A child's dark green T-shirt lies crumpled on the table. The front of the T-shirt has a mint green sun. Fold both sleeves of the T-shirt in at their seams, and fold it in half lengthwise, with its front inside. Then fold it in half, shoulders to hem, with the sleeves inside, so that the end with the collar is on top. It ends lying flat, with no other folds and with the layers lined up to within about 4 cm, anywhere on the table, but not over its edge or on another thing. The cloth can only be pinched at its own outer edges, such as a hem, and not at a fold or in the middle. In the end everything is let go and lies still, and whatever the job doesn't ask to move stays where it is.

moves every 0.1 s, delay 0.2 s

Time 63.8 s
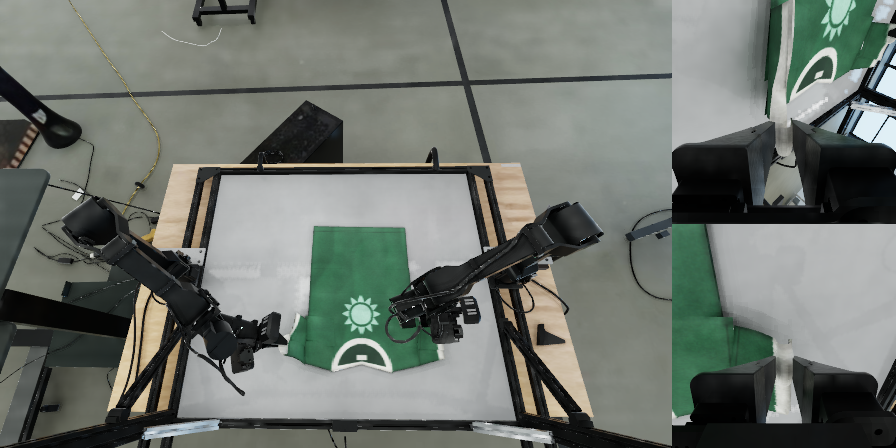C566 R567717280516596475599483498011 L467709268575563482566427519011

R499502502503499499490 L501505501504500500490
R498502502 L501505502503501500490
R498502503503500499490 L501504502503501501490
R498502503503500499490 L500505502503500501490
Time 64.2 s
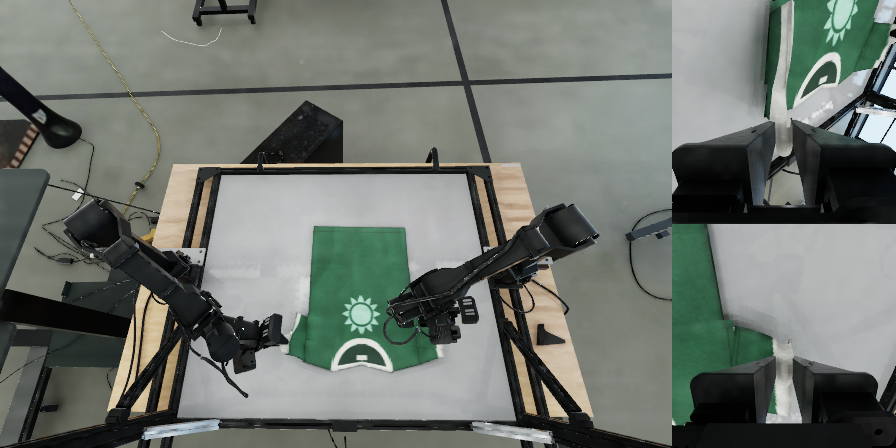C566 R567718281517596478598482498011 L467710269575564484566427516011

R499503503503500499490 L500505501503500501490
R499502502503500500490 L500505502503500501490
R499502503503500500490 L500505501503500501490
R498502503503500499490 L501505501504500500490
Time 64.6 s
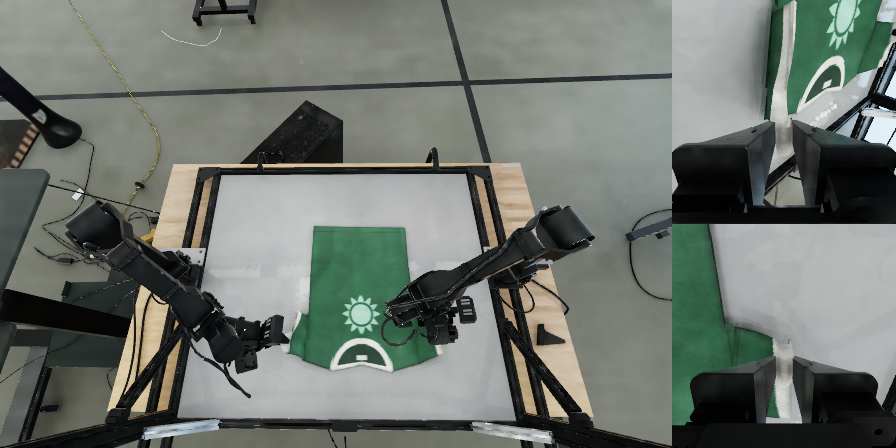C566 R566719282518597482598481498011 L467712269574566487567427512011

R498502503503499499490 L501505502504501501490
R499501501 L501503501
hold
hold
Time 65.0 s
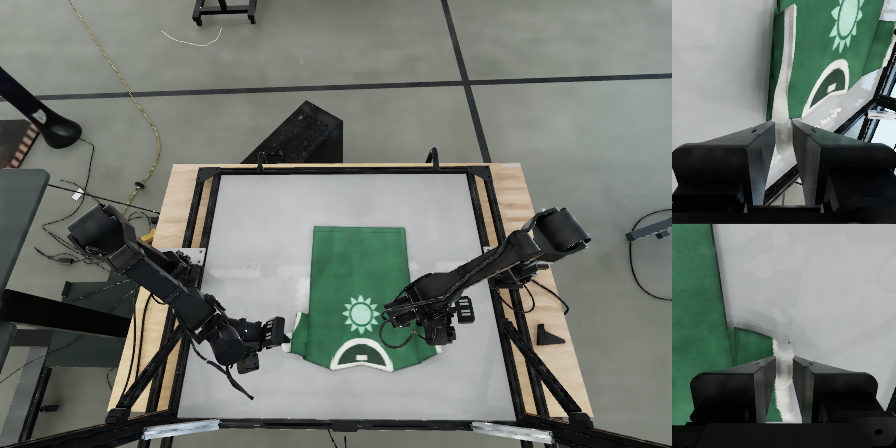C566 R566720283519597486598481497011 L468714270573567489568427508011

hold
hold
R492494501504501500490 L502494500503500498490
R484487502507501501490 L504488501507500496490
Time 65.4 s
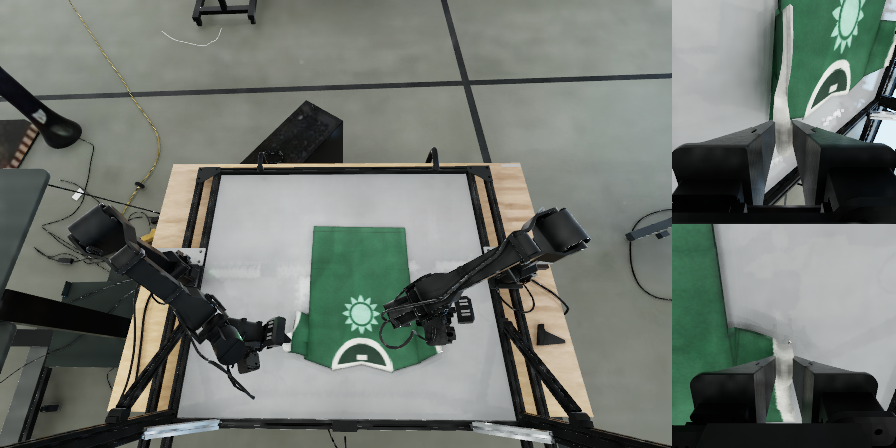C566 R566720283519597486598481498011 L468714270573567489568427508011

R481485501508500501490 L511484500508500496490
R481486501507500501490 L516485500507500496490
R485491501504500500490 L517490501504499497490
R489495501502500500490 L515495501503499498490
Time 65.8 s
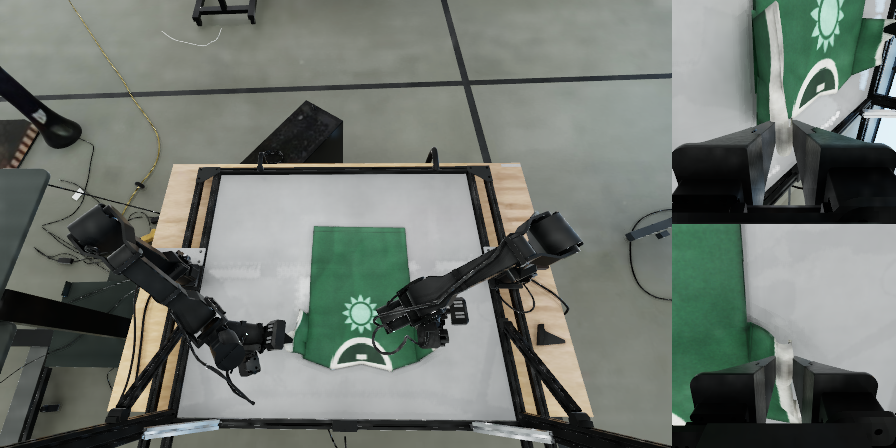C566 R559715283518598495598482496011 L472708269577564495564423501011

R491497501 L515496500
R493498500501500500490 L511497500
R492499500 L511499499501500500490
R491500500501501499490 L513501499
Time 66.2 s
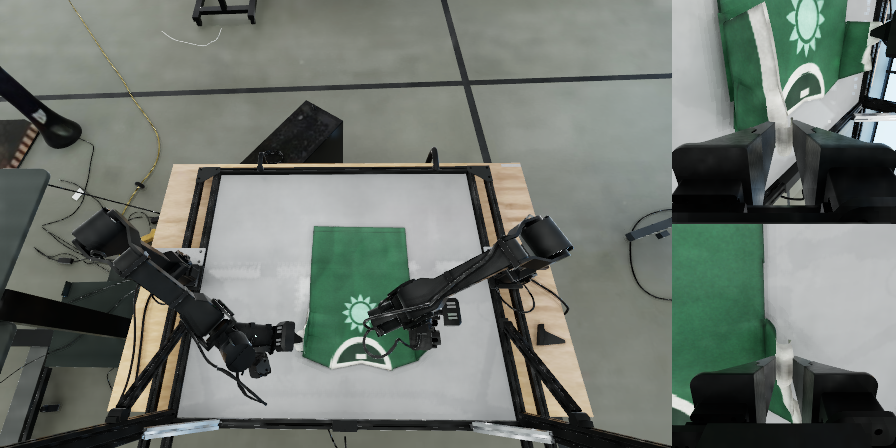C566 R555713283518598497598482495011 L477707270578563497563422500011

R490501501 L514502500501500500490
R493501501 L511500500
R493501500 L511502500
R492503500 L512505500
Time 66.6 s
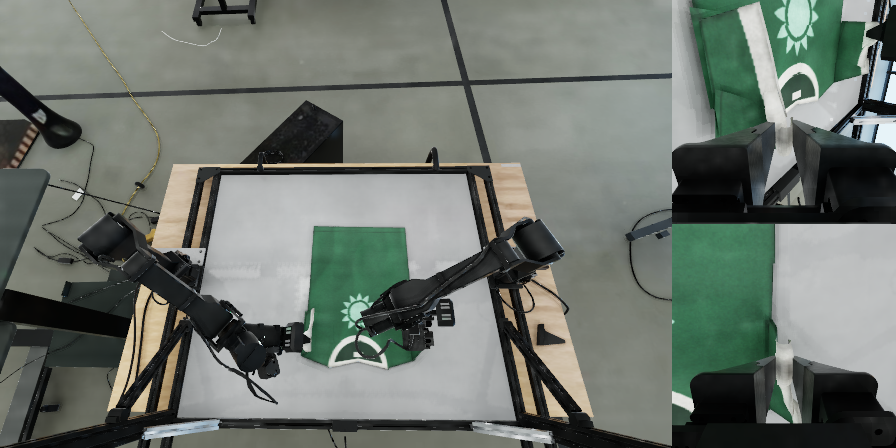C566 R551713283519598498598481494011 L482707269578563498563422499011

R490504501 L514506499501499500490
R493503501501500499490 L511504499
R493503500 L510505499
R493505500500500499490 L510509500
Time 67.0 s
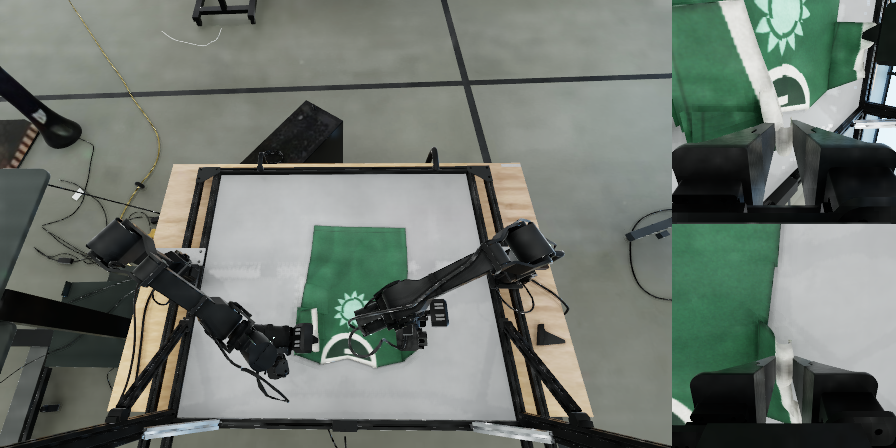C566 R548714283519598498598481494011 L487709269577563499563423499011

R492506500 L511509500500500501490
R494505501500500499490 L509507500
R497502500 L505503500
hold
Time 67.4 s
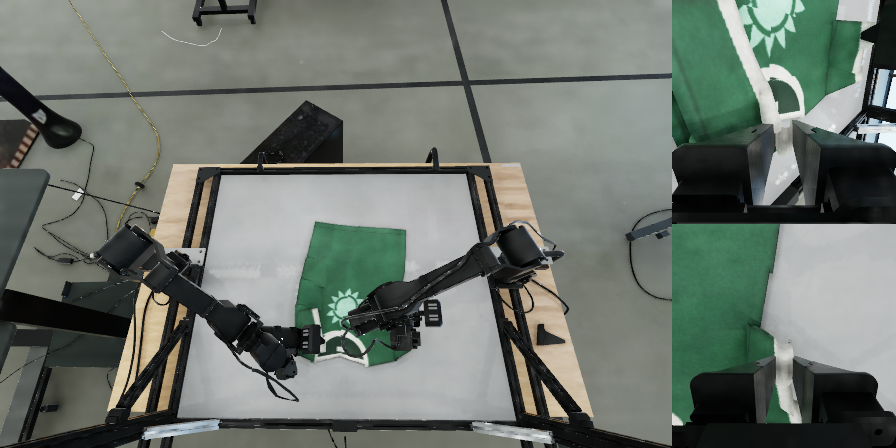C566 R545716283520598499598480494011 L491713269577564499564423499011

R500500500500500500527 L500499499500500500528
R500500500500500500527 L500499499500500500528
R500500500500500500521 L500500500500500500522
hold
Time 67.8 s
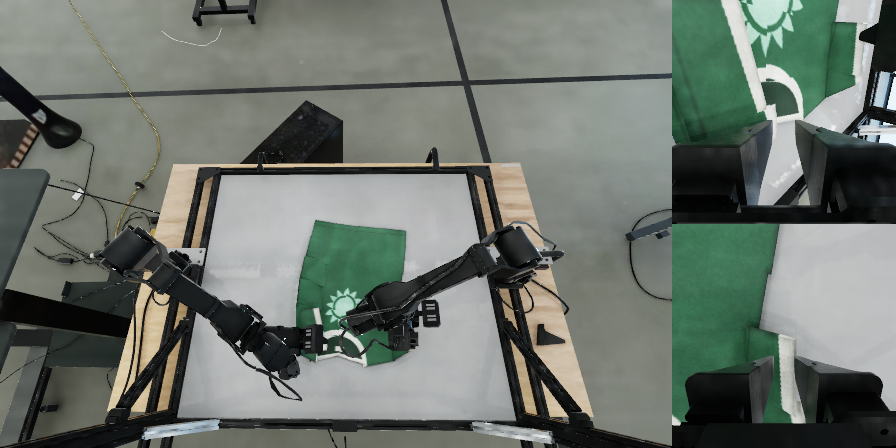C566 R545716283520598499598480494024 L491713269577564499564423499025

hold
hold
hold
R499480501499500501500 L483485501
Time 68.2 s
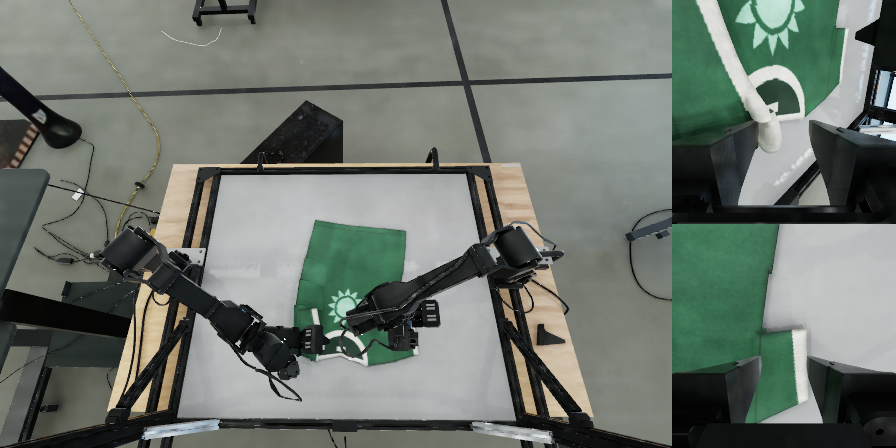C566 R545716283520598499598479494037 L491713269577564499564423499038

R498459503499500503500 L467469503
R510456506498501506500 L456465506
R522464508498501507500 L454467510
R527469510497501508500 L454469512
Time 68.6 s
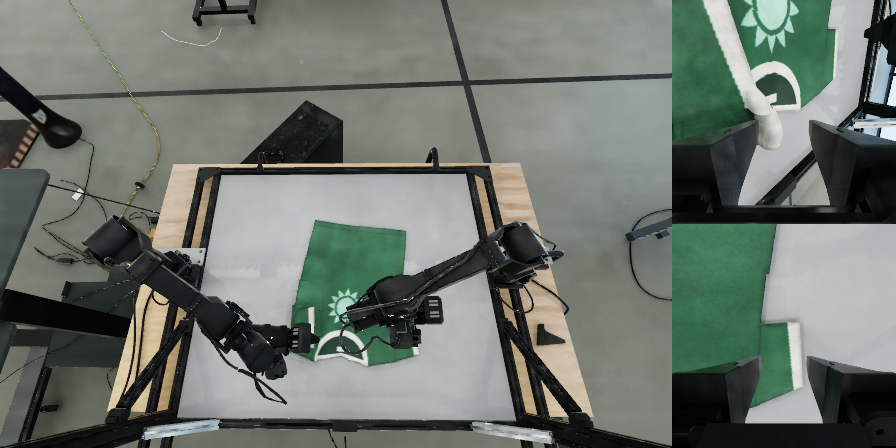C566 R546707284518598497598482494037 L483705270577564499564423498038

R527468510497501509500 L454469512
R529469510497501511500 L454469512
R528469510496502513500 L454468513
R527469509495502515500 L454468512
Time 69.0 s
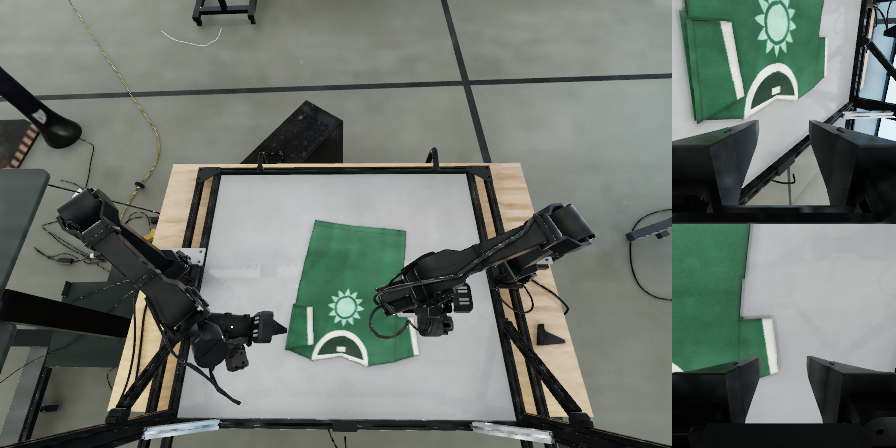C566 R557692288503600492600496493037 L462690274577564499564423498038

R527468509494502516500 L453468512
R528468510494502517500 L454468512
R528469510495502517500 L454468512
R517482505497501510500 L473480508
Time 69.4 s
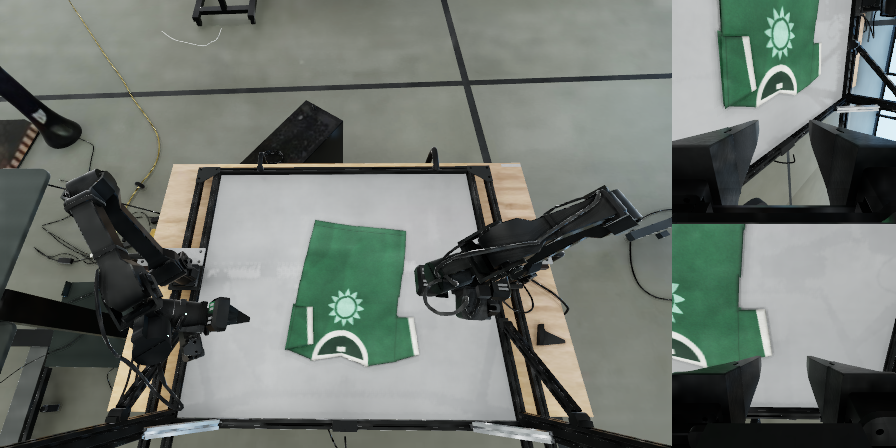C566 R569680292481597485598517490037 L444677279578563500563422498038

R506495502499500503500 L492493503
hold
hold
hold
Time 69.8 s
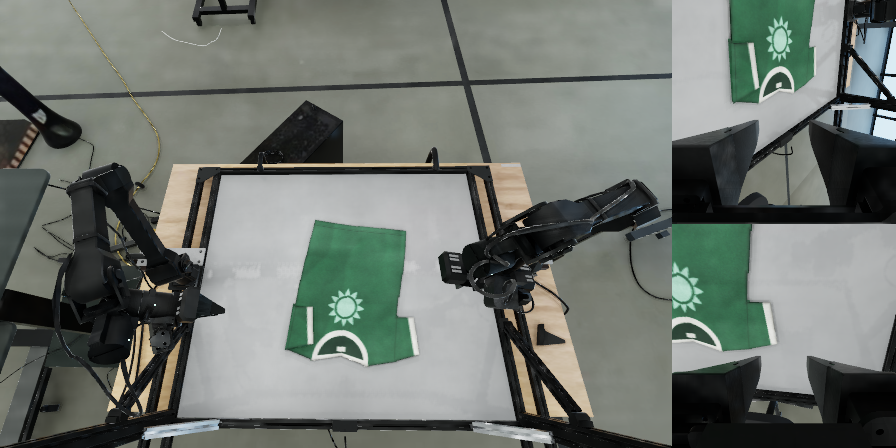C566 R573675293472595483596526488037 L437671281578562500562422498038

hold
R497502498
R489509492501499498500
R478519484503498496500
R471530475504497494500
R468540469505497493500
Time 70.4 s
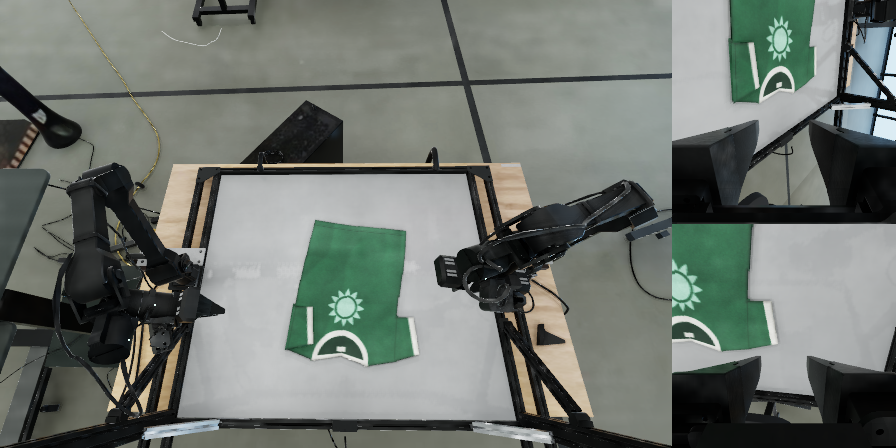C566 R570678291475595484597524490037 L437671281578562500562422498038

R469549464506496493500
R474556463507496493500
R481560464507496494500
R488560467507496494500
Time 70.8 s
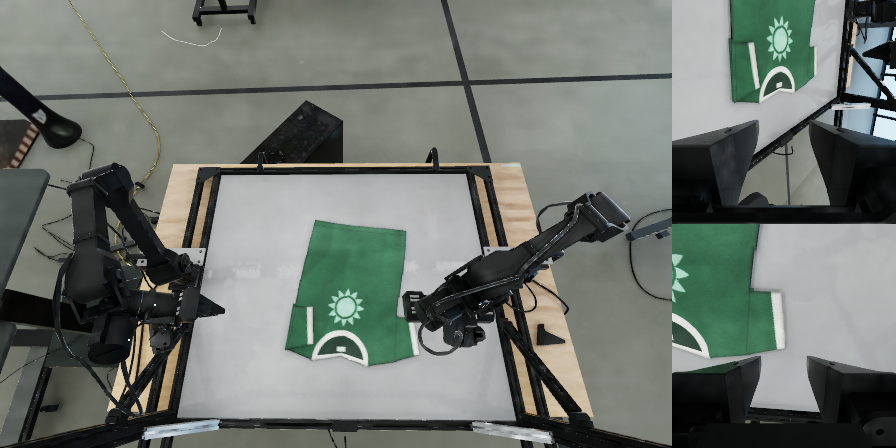C566 R557698277486599491599514498037 L437671281578562500562422498038

R494555473506497495500
R498544480505497497500
R500527489503498498500
R500511496
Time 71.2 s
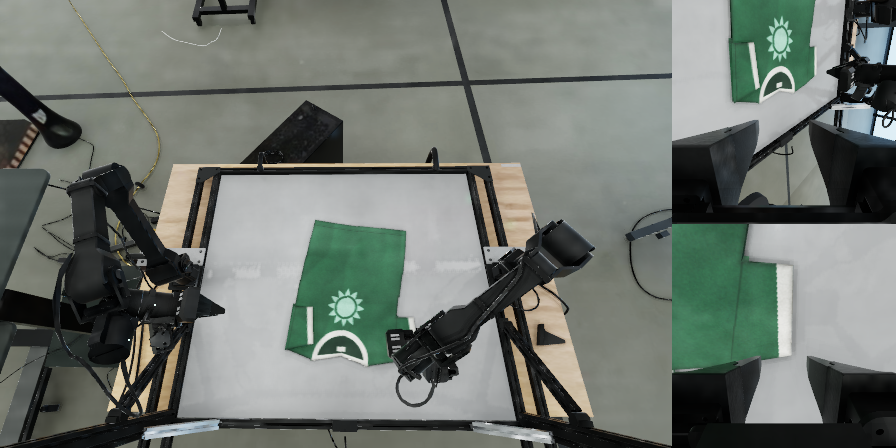C566 R554717266493600498600507503037 L437671281578562500562422498038

hold
hold
hold
hold
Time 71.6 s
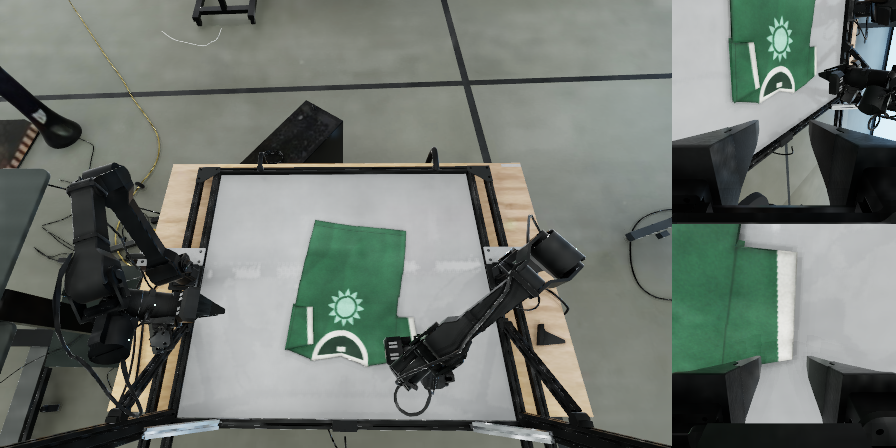C566 R554722265494600500600506504037 L437671281578562500562422498038

R500501499500500500507
R500503499500500500507
R500505500
R500505500
R500504500
R500504500
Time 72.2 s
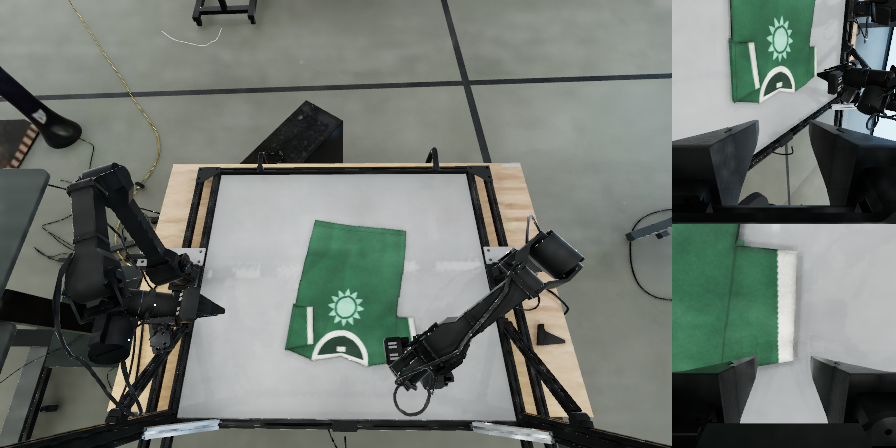C566 R554723265494600500600506504043 L437671281578562500562422498038

R501505501
R500505500
R501505500
R500503500
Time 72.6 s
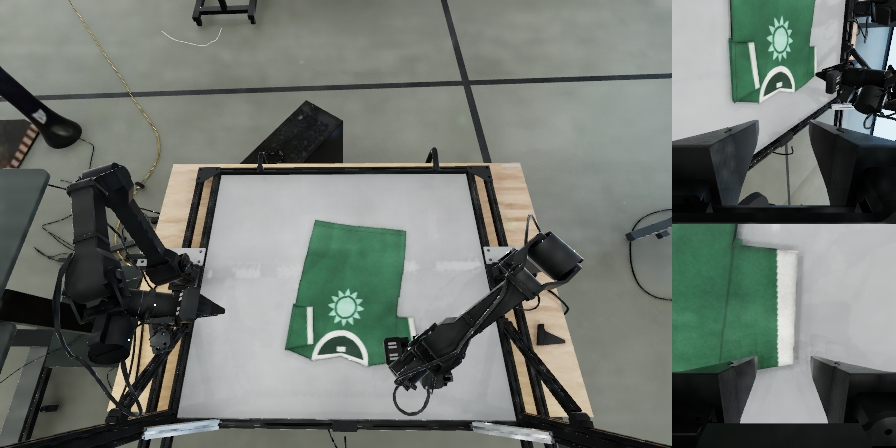C566 R554725265494600500600506504043 L437671281578562500562422498038

R500503500
R500504500
R500505500
R500505500
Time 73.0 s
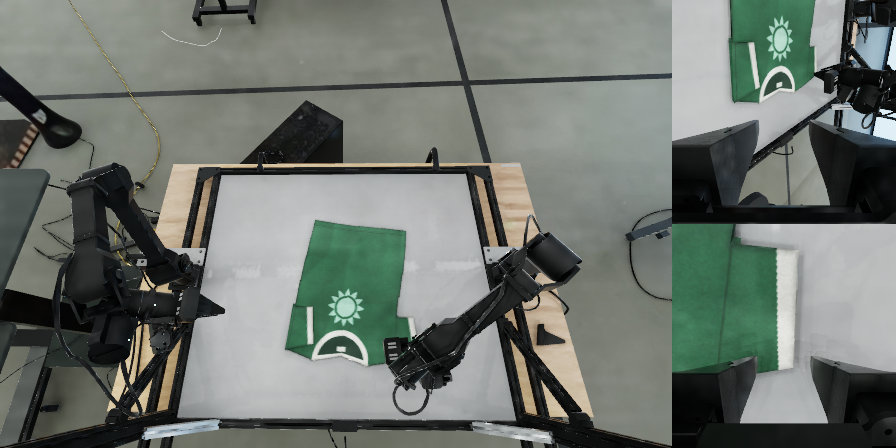C566 R554726265494600500600506504043 L437671281578562500562422498038

R500504500
R500503500
R500500500
R500500500
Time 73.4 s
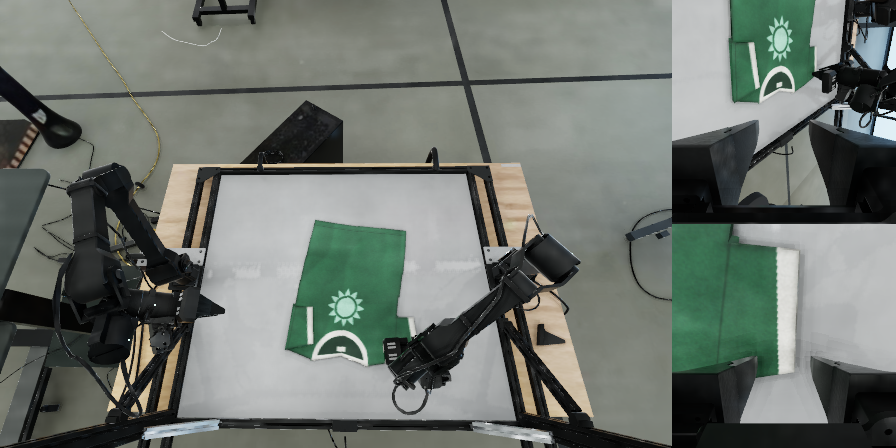C566 R554727265494600500600506504043 L437671281578562500562422498038

hold
hold
R500501500500500500460
R500501500500500500460
R501501501500500499469
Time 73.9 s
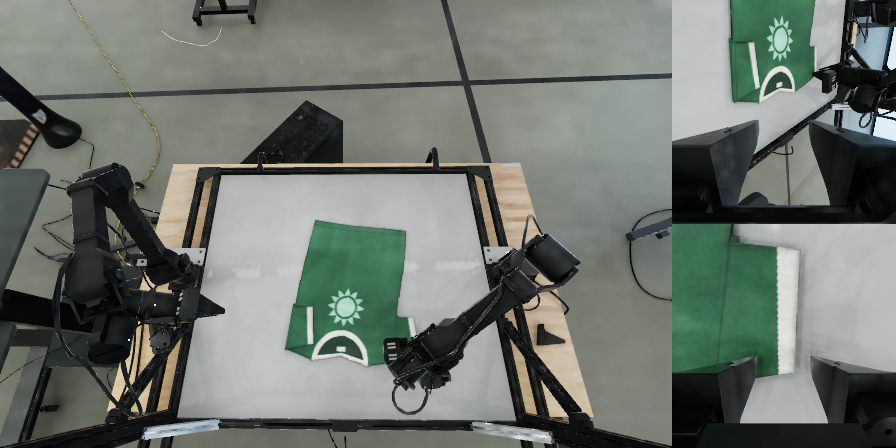C566 R553728265493600500600507504031 L437671281578562500562422498038

R502500502501500499486
R499500500500500501489
R499500499500500501489
R500500500500500500489
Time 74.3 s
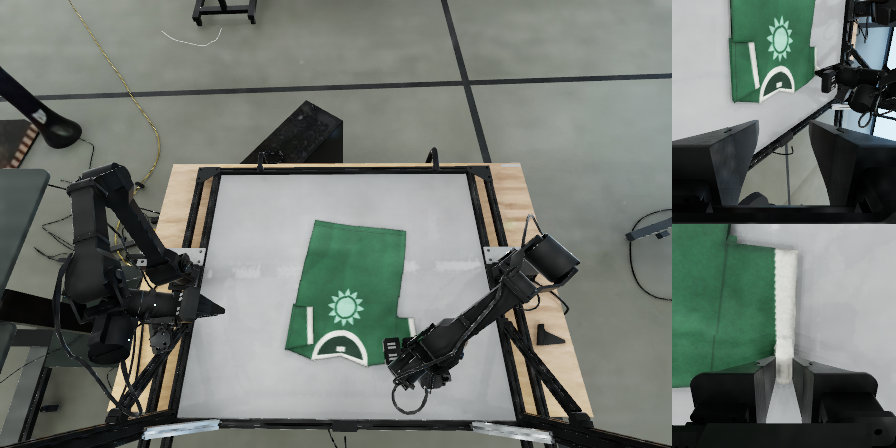C566 R554728265494600500600506504011 L437671281578562500562422498038

hold
hold
hold
hold
hold
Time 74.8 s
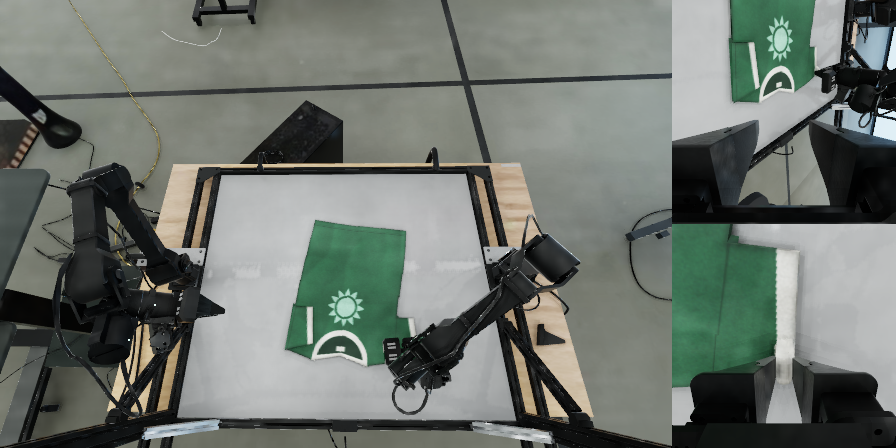C566 R554728265494600500600506504011 L437671281578562500562422498038

hold
R501484500495502496490
R501468500489504492490
R492463501486507491490
R485468502487508491490
R484479503491507494490
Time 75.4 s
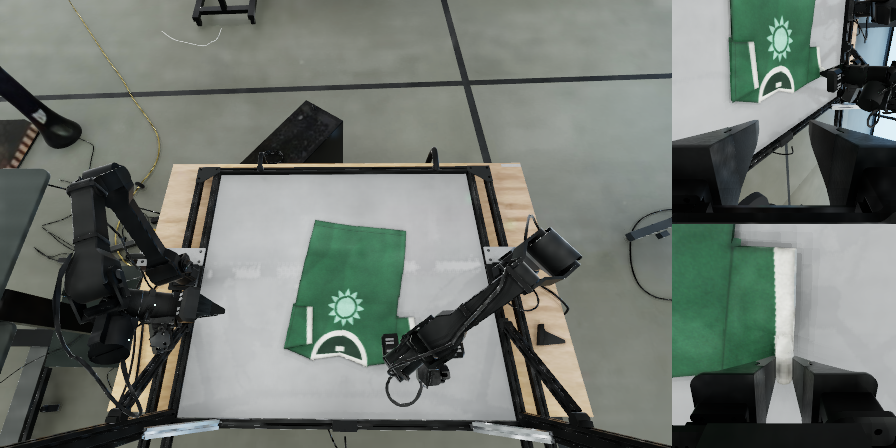C566 R553719265502599489600497498011 L437671281578562500562422498038

R487488503495506495490
R488492501497505496490
R488492502497505496490
R489493502497505497490
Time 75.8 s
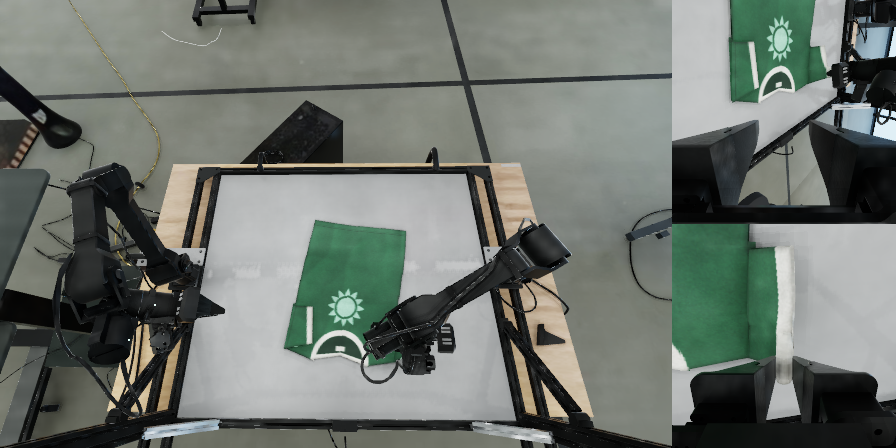C566 R546712266507597479599490490011 L437671281578562500562422498038

R488496502497505497490
R487499502498505497490
R486500502499506496490
R487500502499506496490
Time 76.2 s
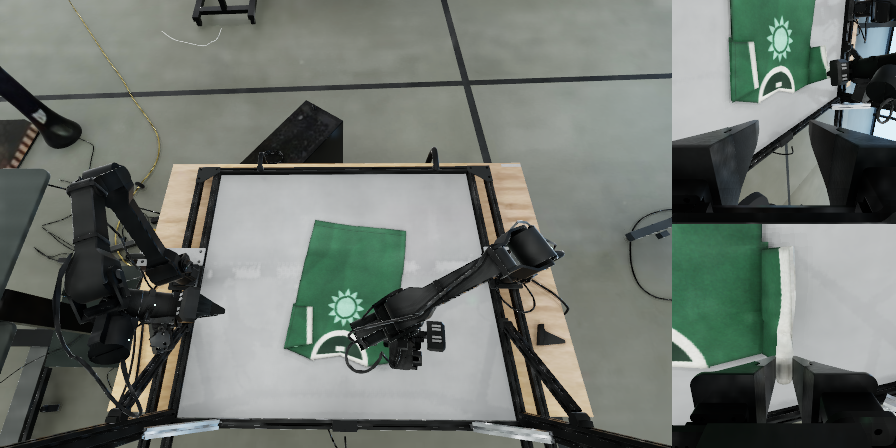C566 R542711266510596475598486484011 L437671281578562500562422498038

R487499502498505496490
R487503502499505496490
R488506503499505496490
R489508502500504496490
